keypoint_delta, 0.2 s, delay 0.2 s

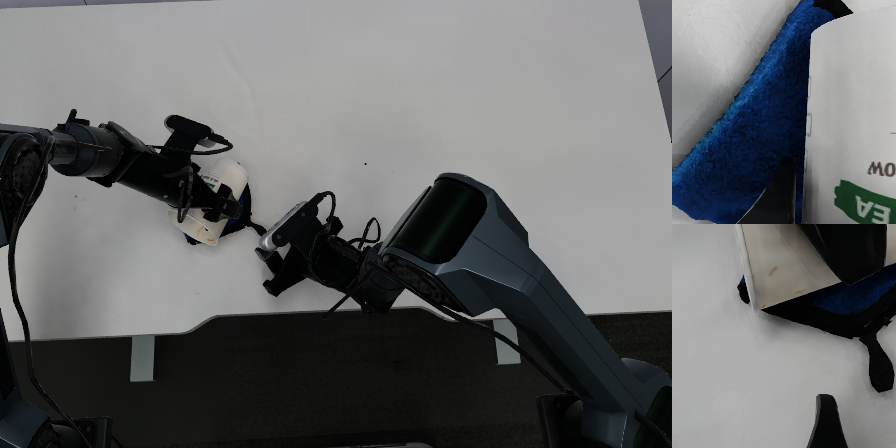R -91 891 259, -65 64 41, 64 16 75, 47. L -189 892 325, 39 92 5, 83 -33 -45, 79. Camera 942, 0 95 31, 100 0 0

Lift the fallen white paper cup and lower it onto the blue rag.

R535426482482499453513514510 L490471496514496495482504512
